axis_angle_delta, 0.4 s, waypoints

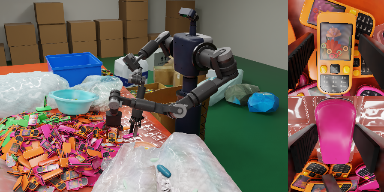R 453 127 33, 25 12 -96, -13 99 9, 45. L 582 118 37, -1 -37 -93, -97 24 -8, 55. Camera 946 1676 875, -32 -88 -34, -94 34 0

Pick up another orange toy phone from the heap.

right position: 0.0 0.0 0.0; gripper: 6.1
left position: 0.1 0.0 0.1; rotation: -0.20 -0.98 0.08 0.2; gripper: 3.1
